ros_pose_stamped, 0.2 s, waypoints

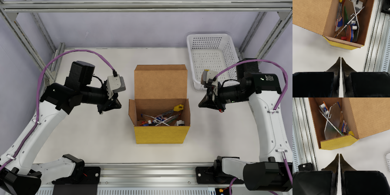R 205 -198 281, 17 80 -57, 97 -22 -2, 0. L 205 107 277, 20 -79 -59, -97 -26 2, 0. Camera -167 1 954, 51 1 -86, 0 -100 -1
right_pose: {position: {x: 0.2046, y: -0.1981, z: 0.2809}, orientation: {x: -0.696, y: -0.549, z: -0.357, w: 0.295}}
right_gripper: {position: 0.0000}
left_pose: {position: {x: 0.2048, y: 0.1071, z: 0.2765}, orientation: {x: 0.710, y: -0.538, z: 0.355, w: 0.285}}
left_gripper: {position: 0.0000}

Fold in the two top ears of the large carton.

right_pose: {position: {x: 0.2109, y: -0.1949, z: 0.2769}, orientation: {x: -0.703, y: -0.541, z: -0.362, w: 0.288}}
left_pose: {position: {x: 0.2056, y: 0.1020, z: 0.2745}, orientation: {x: 0.710, y: -0.533, z: 0.366, w: 0.279}}
